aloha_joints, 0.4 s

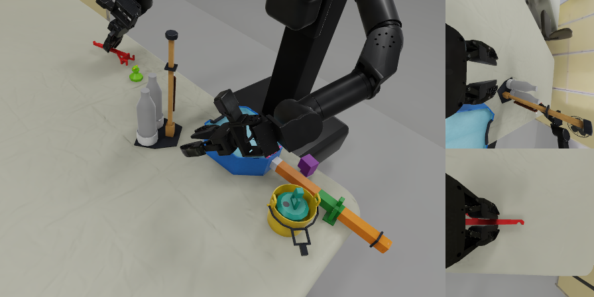R joints -6 -47 7 -74 -103 16 -60, 406 -598 43, 20 -43 -88, -92 -38 -2, 16. L joints -62 51 -81 -68 50 1 -47, 562 186 191, 29 -77 -57, -94 -35 0, 42. Camera 989 687 865, -52 -46 -72, -75 65 13
[-1.082, 0.886, -1.405, -1.182, 0.870, 0.012, -0.819, 0.51, -0.110, -0.817, 0.129, -1.287, -1.802, 0.287, -1.051, 0.19]

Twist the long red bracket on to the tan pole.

[-1.082, 0.886, -1.405, -1.182, 0.870, 0.012, -0.819, 0.52, 0.202, -0.880, 0.011, -1.610, -1.796, 0.205, -0.975, 0.00]
